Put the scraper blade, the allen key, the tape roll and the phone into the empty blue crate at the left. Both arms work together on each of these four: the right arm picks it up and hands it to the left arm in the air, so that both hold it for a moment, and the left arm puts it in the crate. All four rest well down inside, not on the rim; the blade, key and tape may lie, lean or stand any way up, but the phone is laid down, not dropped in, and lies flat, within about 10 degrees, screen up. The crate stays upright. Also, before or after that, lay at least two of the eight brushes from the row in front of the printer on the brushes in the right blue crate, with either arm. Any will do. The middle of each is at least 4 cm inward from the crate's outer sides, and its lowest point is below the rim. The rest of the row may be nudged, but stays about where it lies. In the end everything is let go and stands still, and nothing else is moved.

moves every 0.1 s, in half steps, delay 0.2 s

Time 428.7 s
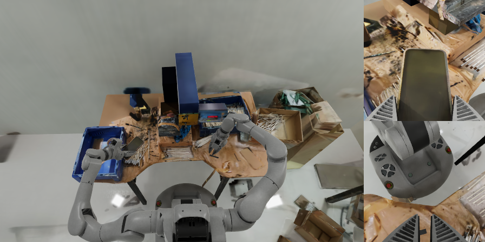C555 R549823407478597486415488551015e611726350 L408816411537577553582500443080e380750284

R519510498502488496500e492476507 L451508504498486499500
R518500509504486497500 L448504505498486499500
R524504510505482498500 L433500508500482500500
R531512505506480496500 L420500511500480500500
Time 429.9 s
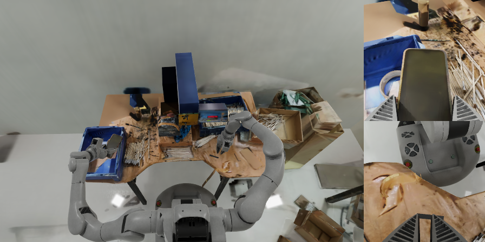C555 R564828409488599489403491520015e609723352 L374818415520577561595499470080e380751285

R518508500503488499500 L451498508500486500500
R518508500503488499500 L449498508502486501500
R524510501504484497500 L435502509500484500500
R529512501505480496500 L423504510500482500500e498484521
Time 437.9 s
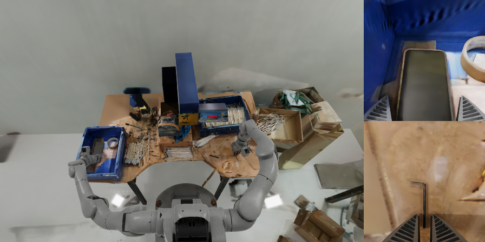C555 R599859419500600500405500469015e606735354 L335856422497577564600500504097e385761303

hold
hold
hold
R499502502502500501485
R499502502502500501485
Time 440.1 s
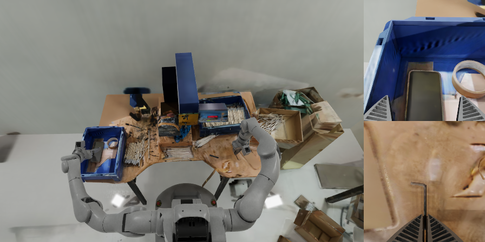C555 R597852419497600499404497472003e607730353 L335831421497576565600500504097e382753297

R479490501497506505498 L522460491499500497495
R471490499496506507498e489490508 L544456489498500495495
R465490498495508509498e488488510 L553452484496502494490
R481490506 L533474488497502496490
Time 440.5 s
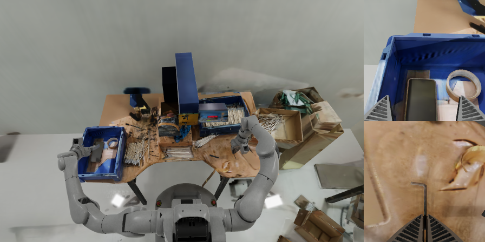C555 R592850418492600497403492477003e605730355 L339820420498576565600499504092e381750294

R481490506500504504498 L541492490498500495490
R476492499499506506498 L563498487497500492490
R473492500496508507498 L579502482497502489490
R479492501497504505498 L554504487497502492490
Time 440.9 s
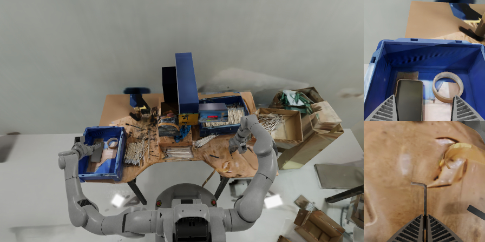C555 R587849419488599497403488481003e604729356 L348815418501577564600495504076e380750291

R477496497497504505498 L552504486497500492490e501504485
R469494495496506507498 L564500485497500492490e502508483
R468494497496508507498e489494508 L572504478496502491490
R479498498497506505498e490492506 L552504486496502494490
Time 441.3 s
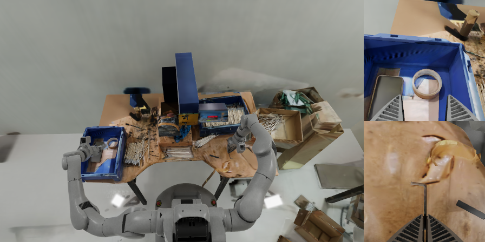C555 R583847419484599496402483486003e603729356 L360815416506577563599489503059e381753288

R481494506500504504498 L550502485498500495490
R472490506499506506498 L560498484497500492490
R472492502496508507498 L567504478495502493490
R479496498497504505498 L541504485497502496490
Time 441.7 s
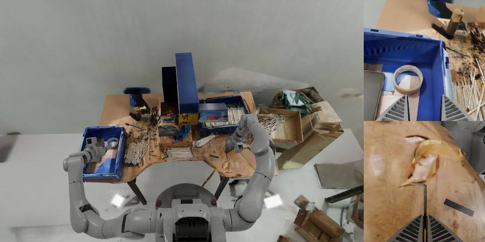C555 R579846419480598495403479490003e602729357 L371814415511577563599484503044e381754286

R475498496496504507498 L542504483497502496491
R471494496496506507498 L562500484497500492495e498492486
R466494496495508509498e493494505 L572500483497500492500
R478496495497504505498e494490504 L541500490
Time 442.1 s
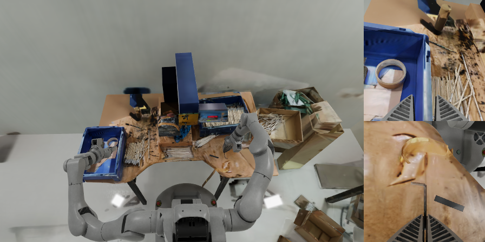C555 R574845419475597495403474496003e600729358 L385814411517577561597478502028e381752283

R479492505500504504498 L548500486498502495500e497488487
R471492503499506506498 L564496485498502490500e495476484
R470492501498508508498 L566500485497502492500
R480496499497504505498 L544502489
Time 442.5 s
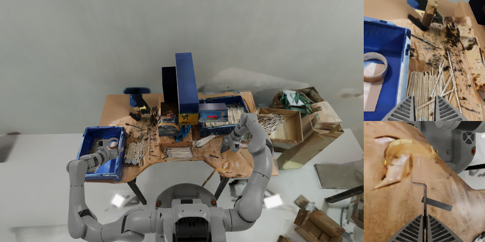C555 R569844419470595495405470500003e600729358 L397813409521577561596473502028e381752280

R482496495497504505498 L547500492498500495500
R471496494496506507498 L564500490497500492500e494464486
R466494496495508509498e493496505 L574500486498502490500e492458485
R479496498497504505498e490494506 L547506488
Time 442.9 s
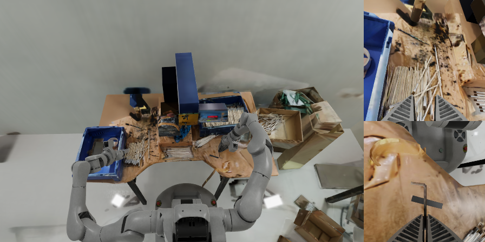C555 R564843419466594495406466505003e599729358 L408812407525576560595468501028e380750278

R479494501498504504498 L548508489498500495500
R471492503498506508498 L563502492497500492500
R474494498496506507498 L575506489497502489500e499490502
R480496494497504505498 L548502493498502495500
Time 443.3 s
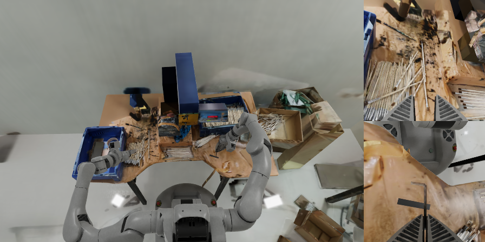C555 R560842419462592495408462509003e599729359 L418813406528575559593464501028e380746277

R480498494497504505498 L550506494498502495500
R474494498496508507498 L566508493497500492500
R471494499496508507498 L577506494498500490500
R485500494497504505498 L551504497499502493500
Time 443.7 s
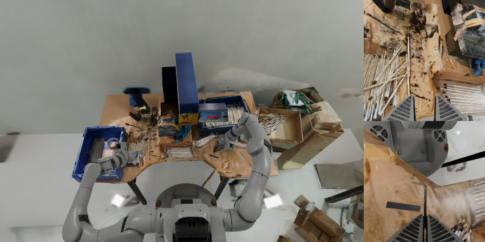C555 R555841419457590495410458513003e599730359 L429814404533575558591459501028e379745278

R486502493495504504498 L550504499499502493500
R478498495496508507498e497492501 L564504502498502490500
R471496494496508507498e500488500 L575504503499502488500
R477492502 L547500504501500494500e503520513
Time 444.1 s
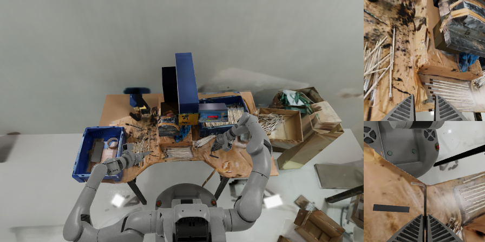C555 R551840419453588495413455519003e599730358 L441816403538573556589454501028e379746279

R479494502498504504498 L549500505501500494500e504524513
R472492502496506507498 L567502505500500491500
R471494499496506507498 L575502507499500488500
R483500494497504505498 L547496509500502491500
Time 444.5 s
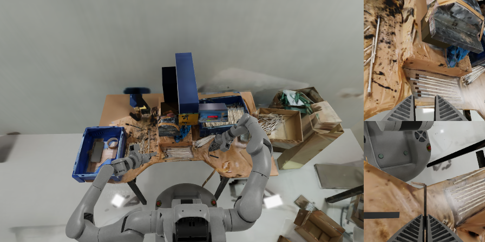C555 R546838420448586496416451524003e600729358 L455818403543571555585448501028e380749283

R483500494497504505498 L546496510502502492500e506522519
R479496498497508505498 L562506507500500491500e509534522
R474496498496508507498 L573502511501500489500
R484496501499504506498 L546494512502500492500
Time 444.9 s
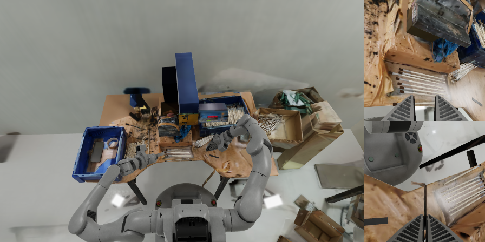C555 R541838419445583497419448528003e600729358 L465820403548570554582443501028e381751287

R487498500498504504498 L546494512501500494500
R480496499497506505498 L562504507500500491500
R479496498497506505498 L571500511501500489500
R487498498 L546496510502500492500
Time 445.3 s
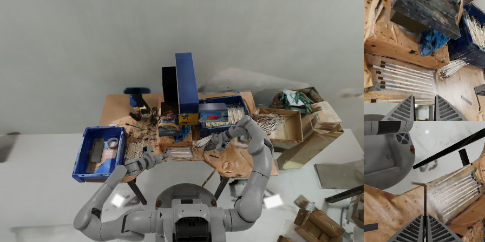C555 R537837419441581498423445532003e601728358 L479822404552567553578438501028e383757292

R491498500499502502498 L548496511502500492500
R491498500498502504498 L564506506500500491500
R491498500498504504498 L574504509499500488500
R491500495 L549496509500500491500
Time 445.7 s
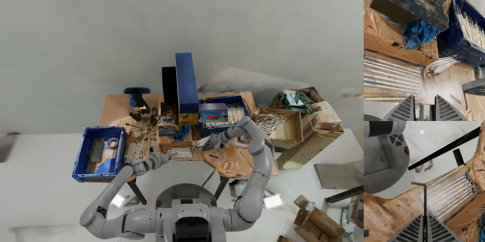C555 R535836420439580499425444535003e601728357 L490825404557564552575434501028e386764296

R497502496 L546498510499500493500
L559508508500500491500
L571506510501500489500
L547502509500500491500
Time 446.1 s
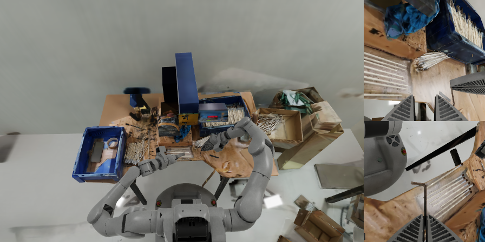C555 R533836419438579499426443536003e602728357 L502826405561561551571429500028e391772300

L545500509499500493500
L548506507499500493500
L550504508499500493500
L541502508499498493500
